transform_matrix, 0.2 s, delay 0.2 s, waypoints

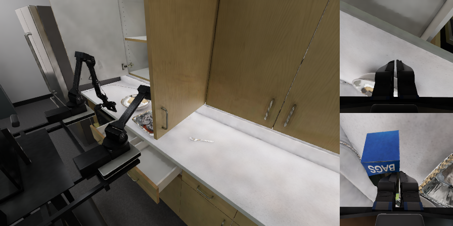R 628 -45 95, 35 45 -82, -91 -4 -41, 4. L 285 307 59, 40 -16 -90, -30 91 -29, 3. Camera -228 -897 780, 61 59 -52, 70 -72 0
right matrix: 0.218 -0.911 0.349 0.628 -0.890 -0.040 0.454 -0.045 -0.400 -0.410 -0.820 0.095; gripper: 0.004
left matrix: -0.865 -0.303 0.399 0.285 -0.391 0.907 -0.160 0.307 -0.314 -0.294 -0.903 0.059; gripper: 0.003

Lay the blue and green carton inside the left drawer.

right matrix: 0.222 -0.914 0.340 0.586 -0.894 -0.052 0.446 -0.016 -0.390 -0.403 -0.828 0.115; gripper: 0.000
left matrix: -0.867 -0.303 0.396 0.284 -0.391 0.906 -0.162 0.307 -0.310 -0.295 -0.904 0.059
